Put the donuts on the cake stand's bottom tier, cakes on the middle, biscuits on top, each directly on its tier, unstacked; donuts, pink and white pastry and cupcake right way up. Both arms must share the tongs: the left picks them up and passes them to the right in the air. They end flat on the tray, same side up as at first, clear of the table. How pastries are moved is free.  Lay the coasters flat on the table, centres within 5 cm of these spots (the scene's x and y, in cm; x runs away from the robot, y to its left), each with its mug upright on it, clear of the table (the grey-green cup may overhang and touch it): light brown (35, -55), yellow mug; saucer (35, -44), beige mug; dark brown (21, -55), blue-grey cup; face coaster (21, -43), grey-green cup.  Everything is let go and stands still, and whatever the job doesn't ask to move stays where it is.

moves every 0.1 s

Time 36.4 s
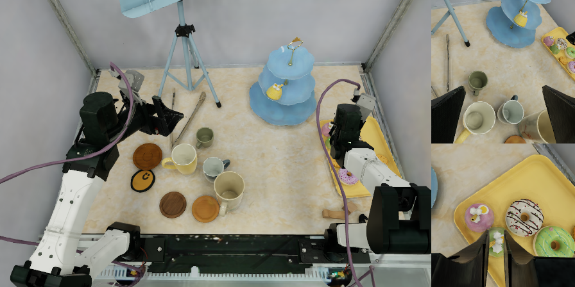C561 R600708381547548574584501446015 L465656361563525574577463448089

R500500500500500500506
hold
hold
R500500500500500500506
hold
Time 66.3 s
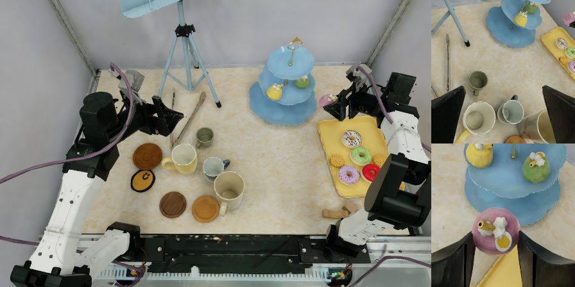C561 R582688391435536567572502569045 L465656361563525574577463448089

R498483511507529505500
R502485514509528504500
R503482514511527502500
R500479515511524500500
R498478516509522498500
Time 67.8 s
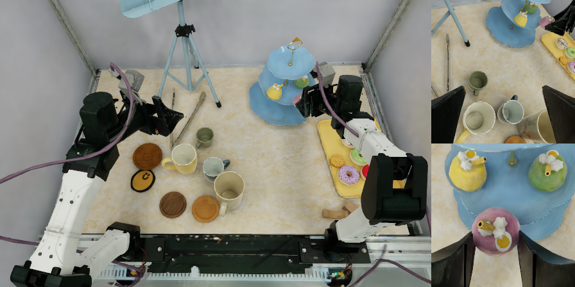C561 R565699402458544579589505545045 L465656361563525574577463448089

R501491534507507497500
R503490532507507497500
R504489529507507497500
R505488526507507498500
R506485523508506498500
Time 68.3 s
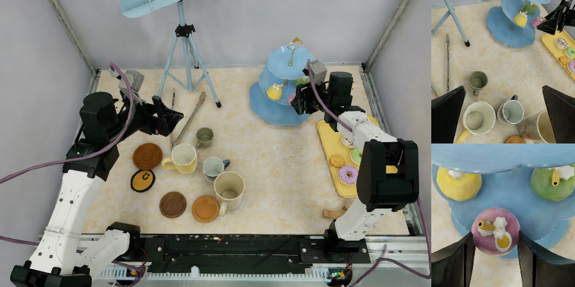C561 R562704407459548578589505545045 L465656361563525574577463448089

R506486521508506498500
R506488520507506498500
R506489519507506497500
R505491519506506497500
R506493518506506497500
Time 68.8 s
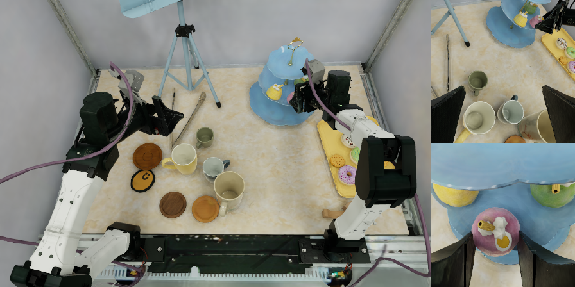C561 R562705409459548577589505545045 L465656361563525574577463448089

R506494517505506497500
R507493516506506497500
R507490515506506497500
R508488514506506497500
R508487513506506497500
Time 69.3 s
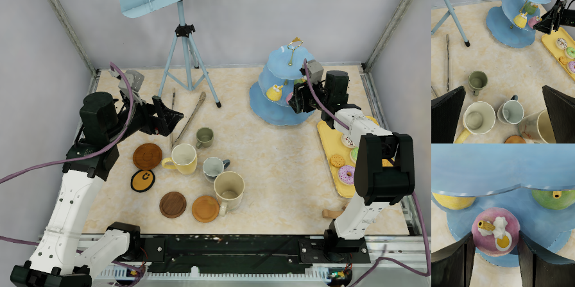C561 R562706410459548577589505545045 L465656361563525574577463448089

R508487513506506497500
R508487513506506497500
R508487513506506497500
R508487513506506497500
R507488512506506498500
R506489511506505499500
R504490508505503499500
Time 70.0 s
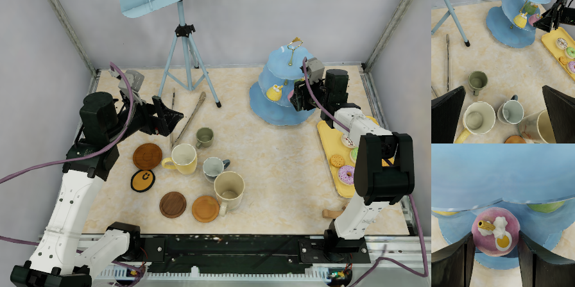C561 R563705412463547580591501541045 L465656361563525574577463448089

R502492506503502500500
R501493504
R500493504
R500494503
R500494503
R500494503
R500494503
R500494503
R500494503
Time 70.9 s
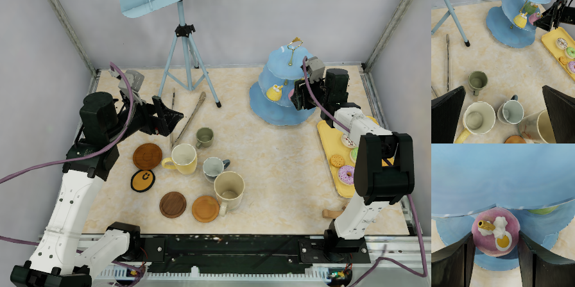C561 R564704413464547581591500540045 L465656361563525574577463448089

R500495503
R500496502
R500497501
R499497501
R499497501
R499497501501500501517
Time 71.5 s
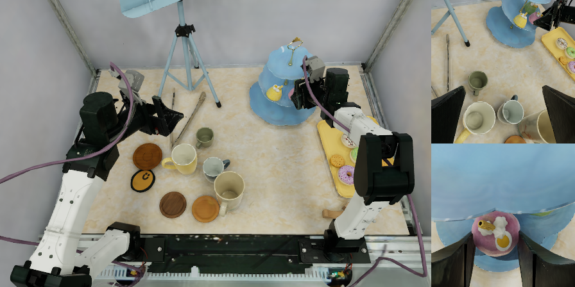C561 R564704413464546581592500540045 L465656361563525574577463448089

R500497501501500501517
R500497501501500501514
R500498501
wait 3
R501491497502500501500
R503483493503501502500
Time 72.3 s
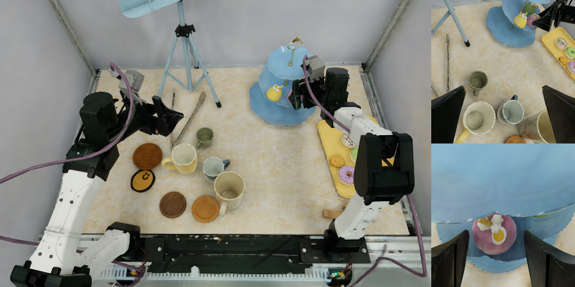C561 R564703413464546581592500540061 L465656361563525574577463448089

R505476488504501502500
R507469483506501503500
R510464472507501503500
R515468462506501504500
R520475456503501504500
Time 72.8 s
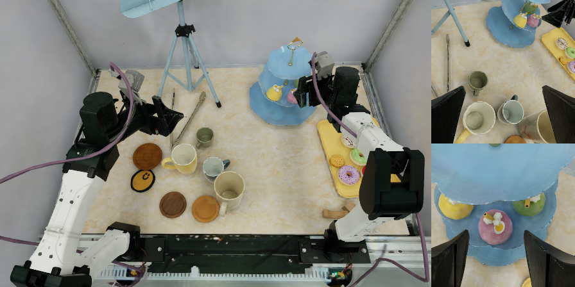C561 R565692409465538586592498539061 L465656361563525574577463448089

R522480455501501503500
R517489461
R522504463495501502500
R528518466493502502500
R533527467492503501500
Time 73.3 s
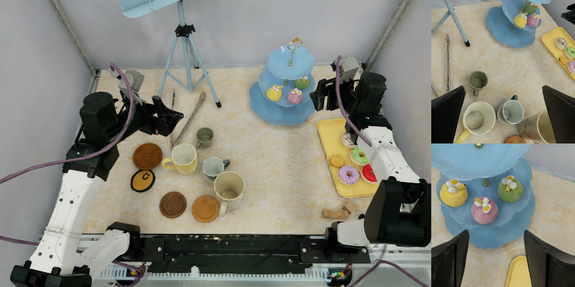C561 R577682398469532590594498533061 L465656361563525574577463448089

R536531470493503501510
R534531474494502500510
R535532477495502500507
R524526482496500499500
R525525484497500499506
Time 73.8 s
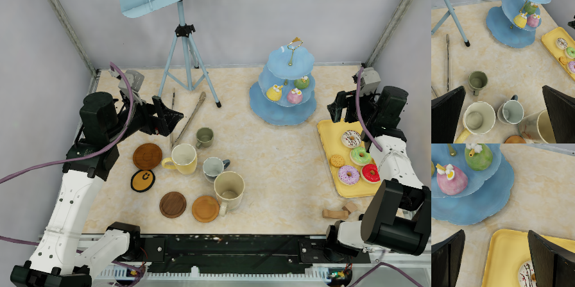C561 R591689392476536590597501525070 L465656361563525574577463448089

R527524485497499499506
R524525486497499499500
R525527485495500500505
R520526484495498500500
R521526483494498500507
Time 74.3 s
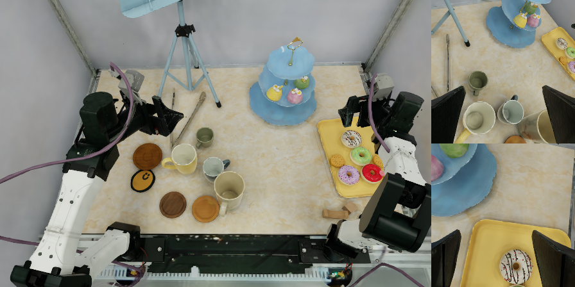C561 R603693390480537591598499522080 L465656361563525574577463448089

R523527482492499500500
R518529482490499500500
R515528483489498500500
R513529485490498499500
R512530486491498499500
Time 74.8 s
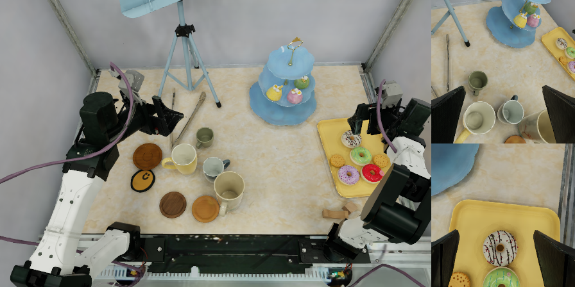C561 R612701386483545588598499519083 L465656361563525574577463448089

R507534488492498500500
R503534489494498500500
R500529490495498501500
R498528490497498501500
R498527490497499501500
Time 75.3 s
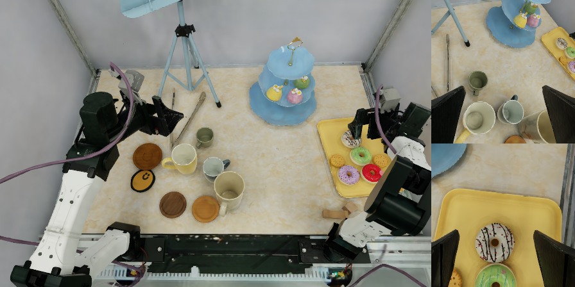C561 R614708386483549586598499519083 L465656361563525574577463448089

R497526489497499501500
R497524490497499501500
R498522490
R498522490
R497524489498499501500
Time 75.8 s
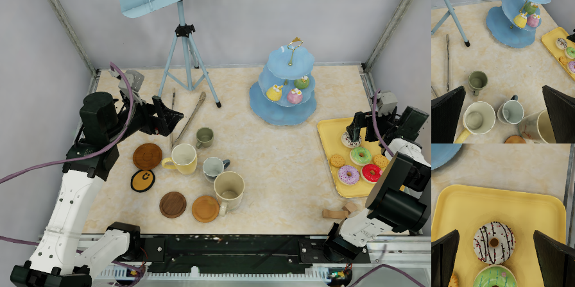C561 R614712386483549586598499519083 L465656361563525574577463448089

R497524489497499501500
R497522490497499501500
R497518490497499501500
R497516490
R496515489497499501500
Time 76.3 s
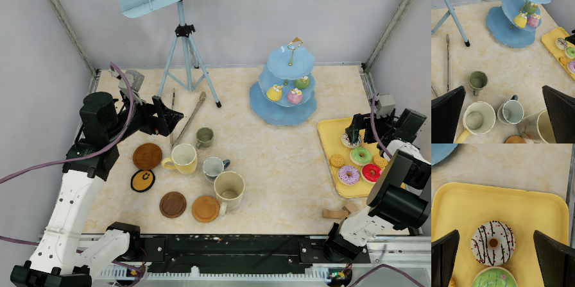C561 R614714386483549586598499519083 L465656361563525574577463448089

R496515488497499501500
R496515488497499502500
R496516488497499502500
R496515488497499502500
R496515488496499502500
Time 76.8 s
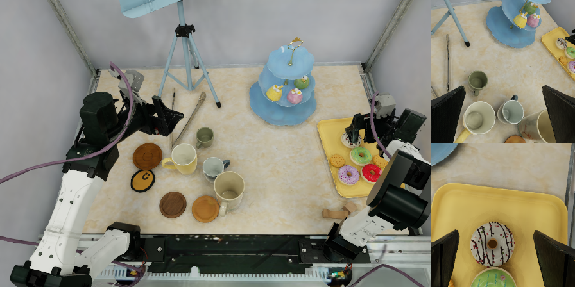C561 R614714386484548586598498519083 L465656361563525574577463448089

R496515488496499502500
R496515488496499502500
R496515488496499502500
R496515488496499502500
R495515488496499502500
R496514489496499502500
R496510491497499502500
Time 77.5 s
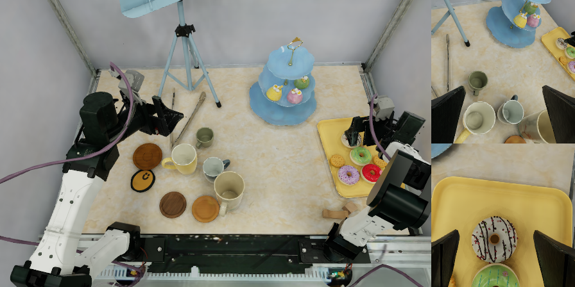C561 R614717384484550585598499519083 L465656361563525574577463448089

R497507494
R497506494
R496506494
R496506494
R496506494
R496506494
R496506494
R496506494
R496506495
R496504496
R497502498
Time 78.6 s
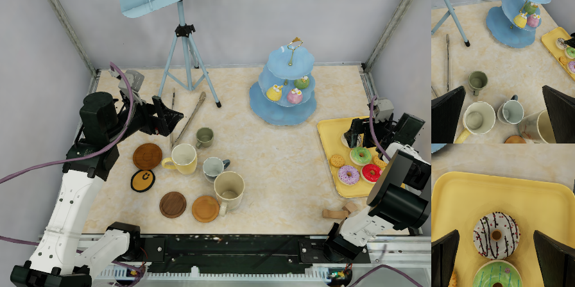C561 R614718383483551584598500520083 L465656361563525574577463448089

R498501499
hold
R499506499
R499512499
R499518499
R501520501
R502511504503499498500
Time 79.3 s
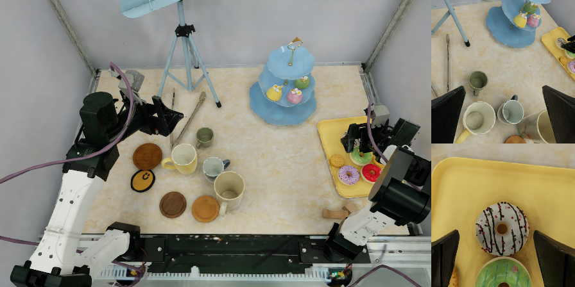C561 R612725381481554582598504520083 L465656361563525574577463448089

R504507506504499497500
R504503507505499497500
R504502506505500497500
R503504505504500498500
R503503505503500498500
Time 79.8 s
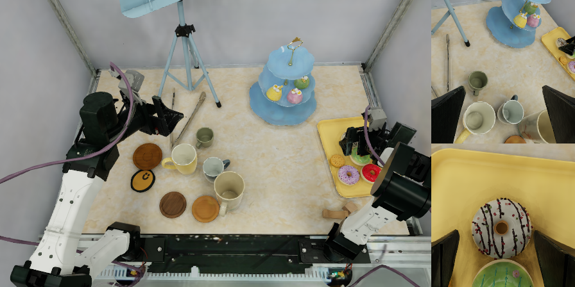C561 R613729381481553583598503520083 L465656361563525574577463448089

R503502506503500498500
R503503505503500498500
R503504505503500498500
R502504504503500499500
R502501505503500499500
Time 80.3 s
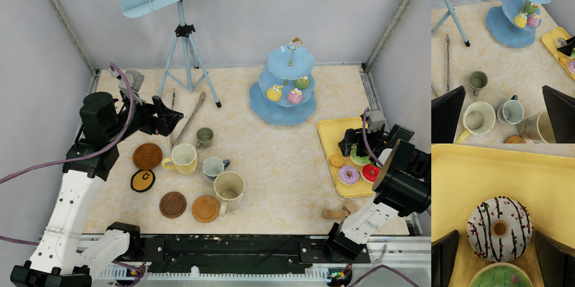C561 R613732382481552583598502521083 L465656361563525574577463448089

R502498504503500499500
R502498503502500499495
R501498503502500499495
R501498502502500499492
R501498503502500499492
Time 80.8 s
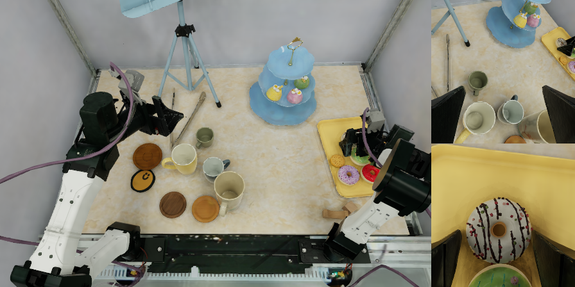C561 R613732382481552584598501521076 L465656361563525574577463448089

R502498503501500499492
R501498503501500500492
R501498503501500500492
R501498503501500500492
R502498502501500500492
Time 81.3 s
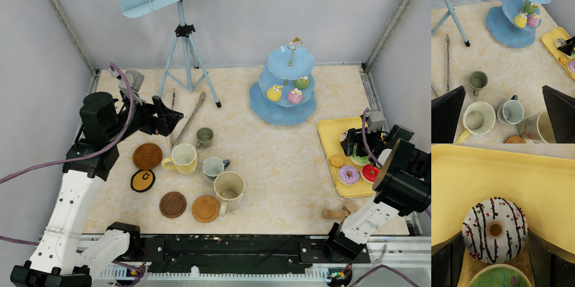C561 R613732382481552584598501521067 L465656361563525574577463448089

R501498503501500499492
R501498503501500499495
R501498503501500499506
R501498503
R501498503
R502498503
R501498503
R501498502
R501498502
R501498502
R501498502
R501498502
R501498502
R501498502
R502498502
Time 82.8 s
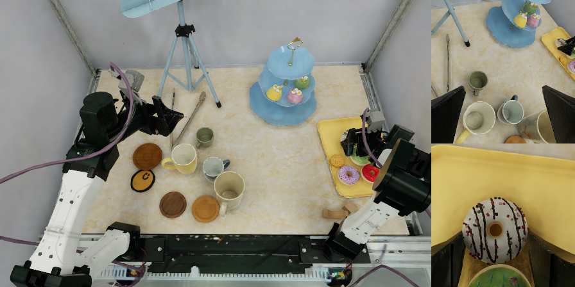C561 R613732382482551584598501521066 L465656361563525574577463448089

R502498502
R502499501
R501499501
R501499501
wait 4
R501487501
R501475501
R500458501
R501441503501501499500
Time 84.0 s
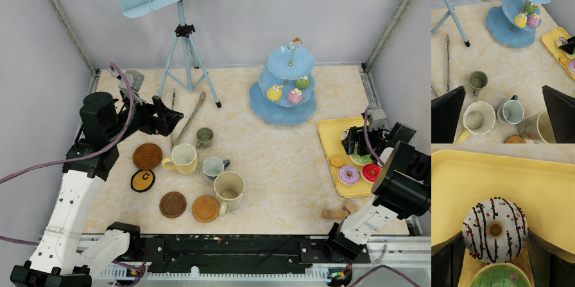C561 R613727382481551584598501521066 L465656361563525574577463448089

R491432504500507499500
R479433503497514500500
R466446500493520502500
R462454499491524504500
R463462495490527504500
